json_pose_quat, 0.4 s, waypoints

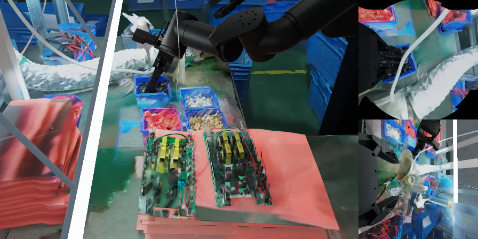R 372 -222 225, 80 12 -58, 15 -99 0, 108. L 570 59 59, 41 -4 -91, -10 -99 0, 22. Camera 389 1112 800, 6 -76 -64, -100 -7 0
{"right": {"position": [0.372, -0.222, 0.225], "rotation": [0.032, -0.887, -0.067, -0.455], "gripper": 0.108}, "left": {"position": [0.570, 0.059, 0.059], "rotation": [0.010, 0.976, -0.050, 0.212], "gripper": 0.022}}

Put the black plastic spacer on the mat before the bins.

{"left": {"position": [0.568, 0.059, 0.055], "rotation": [0.010, 0.977, -0.047, 0.208], "gripper": 0.000}}
